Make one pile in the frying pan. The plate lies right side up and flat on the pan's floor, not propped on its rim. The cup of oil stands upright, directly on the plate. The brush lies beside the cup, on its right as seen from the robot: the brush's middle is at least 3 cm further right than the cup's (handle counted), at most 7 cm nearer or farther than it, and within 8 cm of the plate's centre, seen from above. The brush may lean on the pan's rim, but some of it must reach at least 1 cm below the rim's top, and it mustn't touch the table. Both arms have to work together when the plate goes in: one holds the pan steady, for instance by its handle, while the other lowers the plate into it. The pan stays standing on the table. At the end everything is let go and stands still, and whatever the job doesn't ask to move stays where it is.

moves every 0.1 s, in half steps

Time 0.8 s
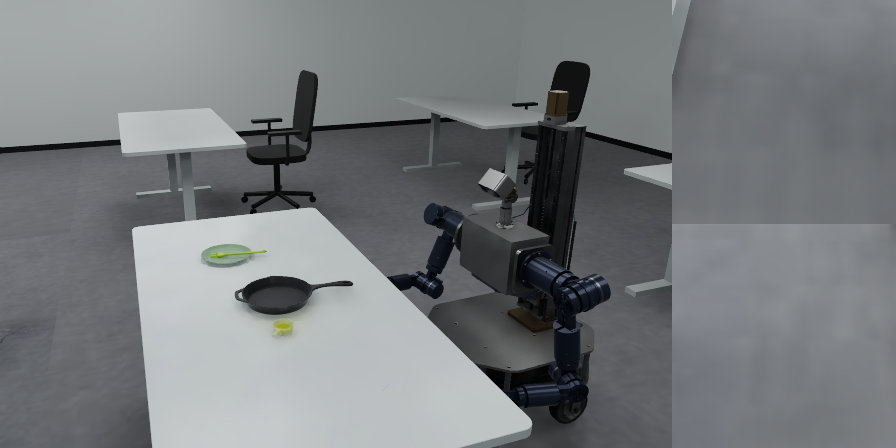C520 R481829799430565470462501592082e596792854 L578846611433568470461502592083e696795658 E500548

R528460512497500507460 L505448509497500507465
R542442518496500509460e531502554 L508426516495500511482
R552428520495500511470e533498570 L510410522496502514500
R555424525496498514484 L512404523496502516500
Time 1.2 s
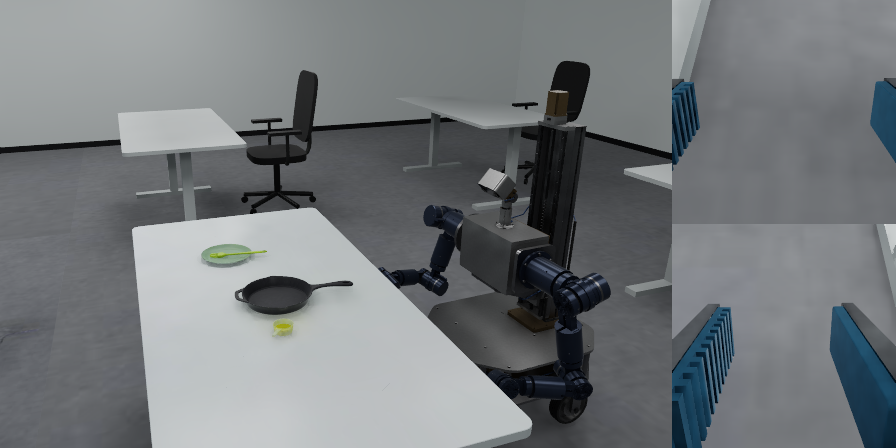C520 R490815802425557468462501592030e603792864 L580829614427561468461501592058e701795661 E500548

R559420525496498516494 L512398523494500515500
R559422525495500513500 L512400523494500515500
R559418525495500513500e534486562 L510396522495500517500
R557418524494500515500e530480569 L511396524496500516500
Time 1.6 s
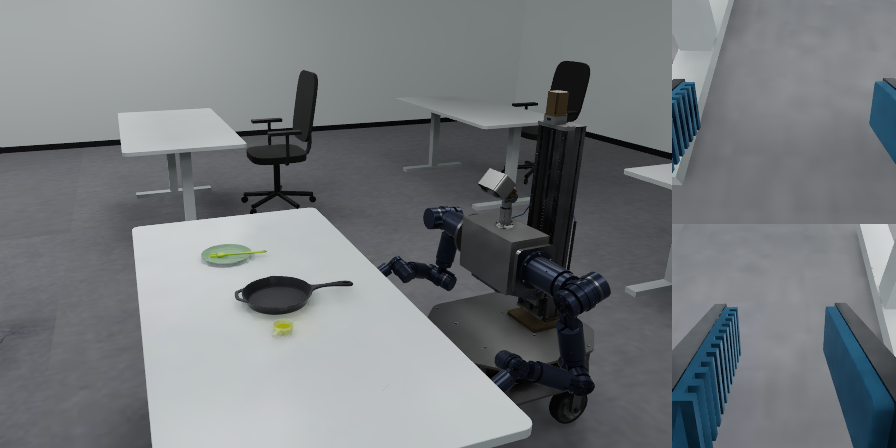C520 R502797808419547465461502592027e613791873 L582806619420550466461501592058e704795665 E500548

R557418524496498516500 L511396524496502516500
R554414521496500514500 L510396524496502516500
R548410520497500512500 L510396524495500513500
R539406516496500509500e524446532 L499404523495500511500
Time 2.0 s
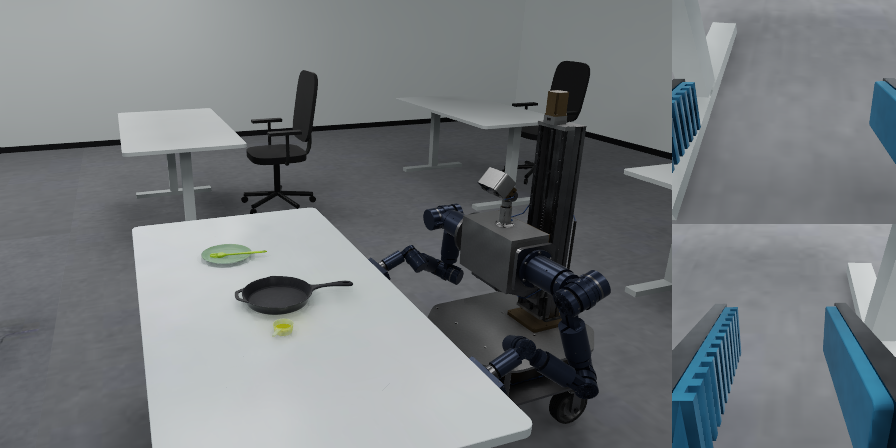C520 R513779812415538464461501592027e620787879 L584785625415540465461498592058e705790654 E500548

R518442508e502458527 L503434512494504504500e493358189
R517440507500500504500 L507426509494502504500e420282165
R519410506 L505402509489500506500e393298275
R509438504 L508424492488498502500e435360392
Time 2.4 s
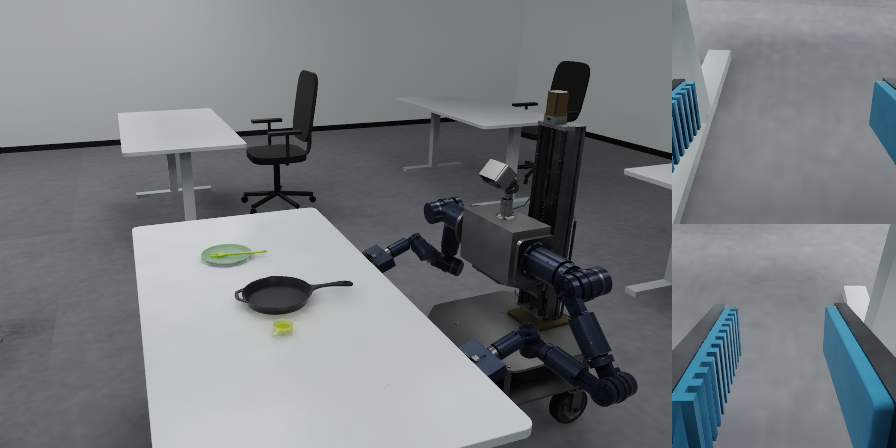C520 R516765813414535464461500592027e620779882 L584771629414537466462498593058e696762607 E500548

R506436502497500501500 L497428503491498505500
R506452500e504448517 L498448510499502502500
R502436501e478448510 L495438513498500504500
R502450501 L498450510500500500500
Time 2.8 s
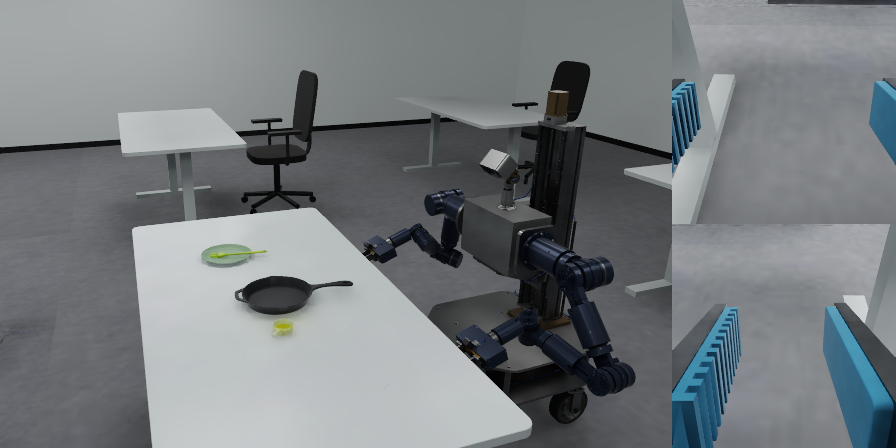C520 R517753814414535463461501592027e619768884 L583757631413533464462500593058e692753608 E500548

R498434499 L492438514501498503500
R501452498 L498448510501500498500
R501434498 L492436514501498503500
R502450501 L498448510501502498500
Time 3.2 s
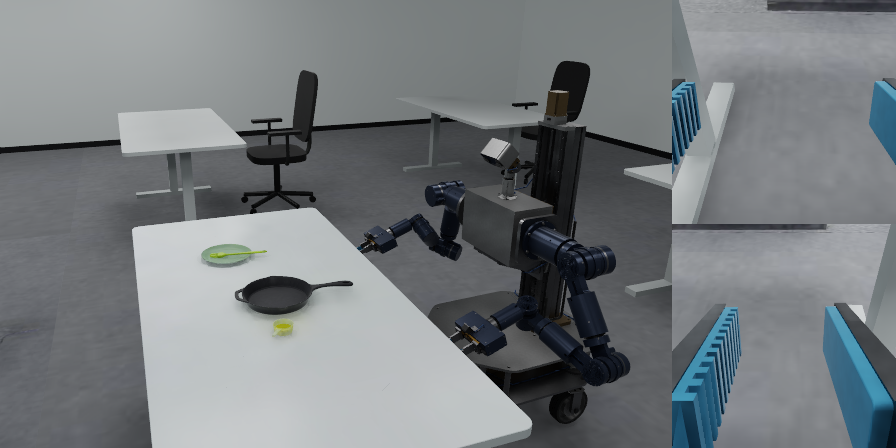C520 R518742814414535463461501592027e617759883 L582746633413533464462500592058e690748614 E500548

R500434500 L492436514499498502500
R502450501 L498448510500502496500
R501434498 L494436515502498501500
R501452498 L499448508501502498500
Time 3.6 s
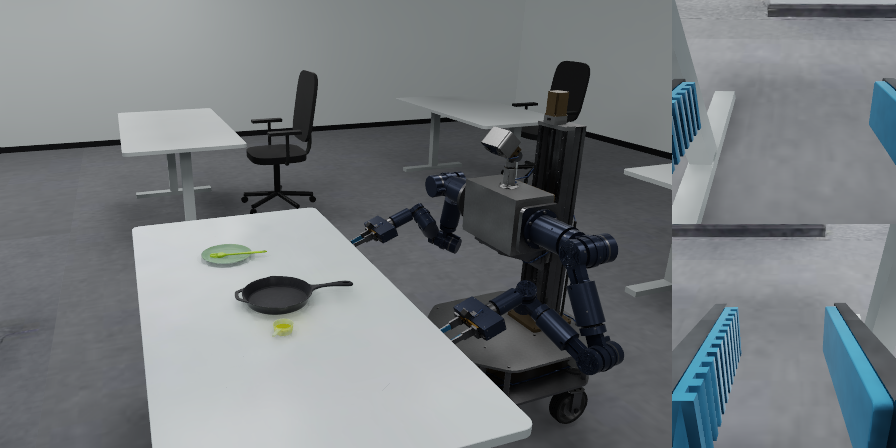C520 R518731813414535463461501592027e616750882 L581736636413534463461501592058e688744619 E500548

R498436499 L492436514502498501500
R502450501e498446510 L498448510500502496500
R501436498e479446504 L494436515501500503500
R501452498 L499448508501502498500
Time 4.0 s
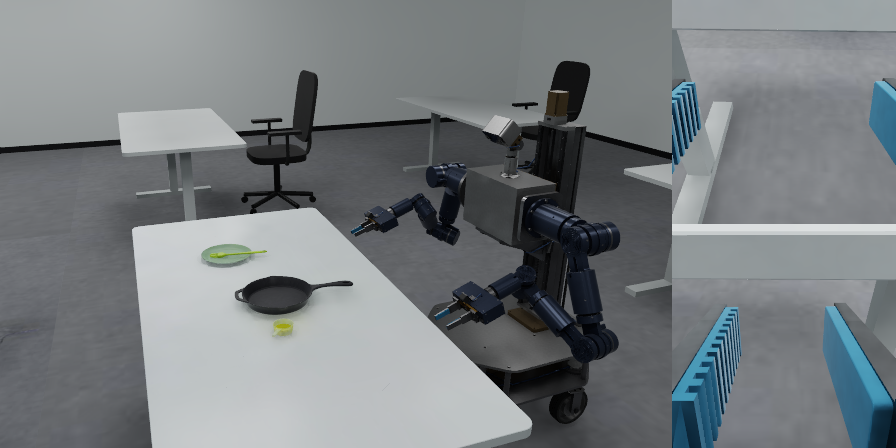C520 R518719813414535463461501592027e613739882 L579723639413533464462500592058e684736625 E500548

R500434500 L494436515502498501500
R503452499 L498448510501502498500
R494434498 L491434516502500501500
R496452498 L496448509499502497500
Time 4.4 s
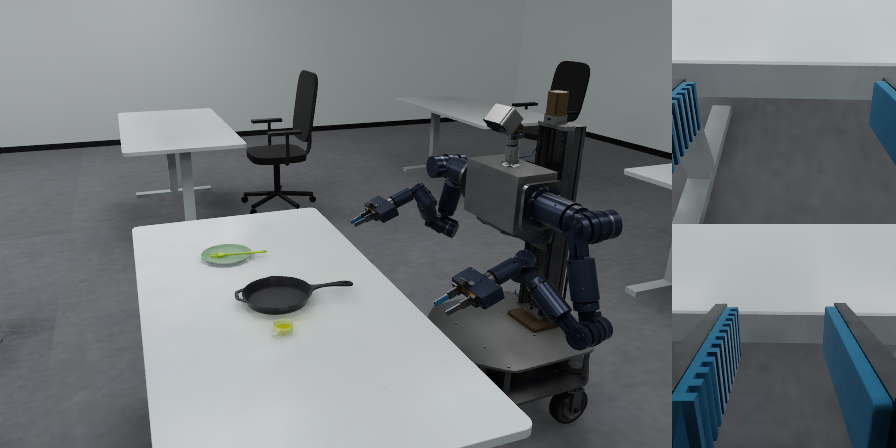C520 R517708813414535463461501592027e610729881 L579712641413534464462500593058e682729631 E500548

R494434498501500498500 L492434514502498501500
R498450499 L496450509501502498500
R482436490503500493500 L489436511508502492500
R469414485506500485500 L475406513504496486500e384438549
